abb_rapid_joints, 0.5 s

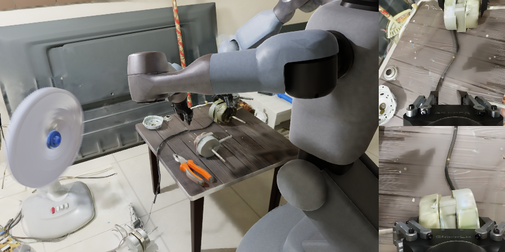R joints -144 -71 63 59 66 -18 -42, 574 -194 452, 0 10 -100, 99 -15 -2, 93. L joints -18 -59 73 -76 -41 29 29, 581 18 498, 23 -41 -88, -97 -13 -20, 33. Camera -285 779 1196, 63 -57 -53, -67 -74 0
T_ROB_R: MoveAbsJ [-144.4,-71.0,63.4,59.5,66.3,-18.2,-41.9], vmax, fine, tool0;
T_ROB_R: g_MoveTo 92.9;
T_ROB_L: MoveAbsJ [-17.7,-58.7,72.5,-76.5,-41.3,29.1,29.5], vmax, fine, tool0;
T_ROB_L: g_MoveTo 32.7;

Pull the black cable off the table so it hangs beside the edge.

T_ROB_R: MoveAbsJ [-137.8,-69.2,63.2,64.8,66.4,-20.3,-43.7], vmax, fine, tool0;
T_ROB_R: g_MoveTo 52.2;
T_ROB_L: MoveAbsJ [-18.2,-76.6,81.4,-45.8,-32.0,9.0,48.8], vmax, fine, tool0;
T_ROB_L: g_MoveTo 29.7;
